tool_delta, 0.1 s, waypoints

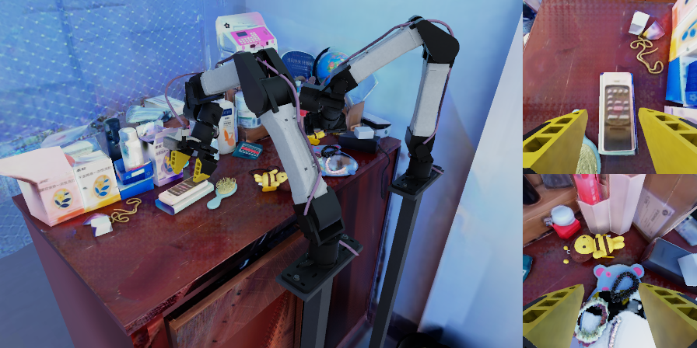R 196 481 1107, -3 75 66, 100 -3 7, 72. L -192 484 842, -37 79 -49, -81 -1 59, 65. Camera 564, 0 50 87, 100 0 0

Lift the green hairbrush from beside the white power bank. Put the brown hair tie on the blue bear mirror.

R496480490501489486501 L489476495505473489487
